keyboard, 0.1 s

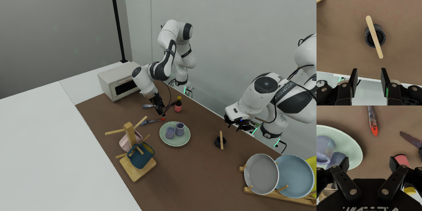R 41 682 708, 46 89 1, 0 -1 100, 81. L 409 601 499, 12 96 25, -83 -5 56, 39. Camera 787, 0 66 75, 100 0 0

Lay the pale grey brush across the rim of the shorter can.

R> a11 f9 w22 j4 L> d5 r8 w5 k2 e2 j1
